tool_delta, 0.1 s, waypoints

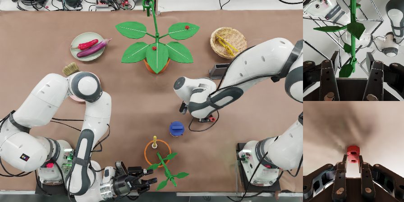R 323 1029 280, 60 77 -24, 37 0 93, 24. L -3 855 -24, 94 -20 26, -33 -62 71, 46. Camera 1053, -1 94 35, 100 1 0

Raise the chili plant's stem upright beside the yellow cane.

R500500500501500500476 L501500526501500500499
